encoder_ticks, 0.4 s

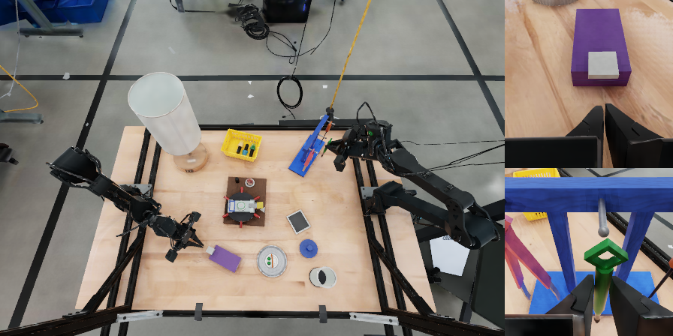R joints -61 44 21 -11 -24 -16, 198 -274 147, 46 71 -54, 84 -55 0, 10. L joints -32 86 6 44 -5 -4, -149 200 32, -36 -73 -58, -90 44 1, 0. Camera -253 6 932, 41 1 -91, 1 -100 -1
1356,2554,2282,1918,1778,1870,10,1685,3028,2121,2549,1990,2006,0

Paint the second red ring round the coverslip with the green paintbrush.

1376,2587,2288,1949,1796,1885,0,1685,3028,2121,2549,1990,2006,0
